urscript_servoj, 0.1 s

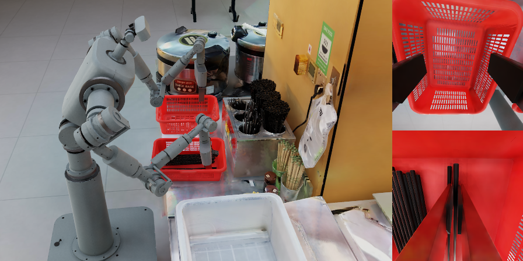R joints 159 -106 -115 -73 3 101 38, 439 -4 27, 14 9 -99, -12 -99 -10, 5. L joints -151 -89 101 -114 -10 140 -17, 456 412 197, 0 -1 -100, 0 -100 1, 88. Camera 168 -1551 1320, 11 82 -56, 99 -13 0
servoj([2.7776, -1.8467, -2.0119, -1.2655, 0.0443, 1.7573, 0.6640]) # right
rq_move(240) # right
servoj([-2.6436, -1.5600, 1.7712, -1.9910, -0.1691, 2.4483, -0.3019]) # left
rq_move(1) # left

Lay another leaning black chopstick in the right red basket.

rq_move(246) # right
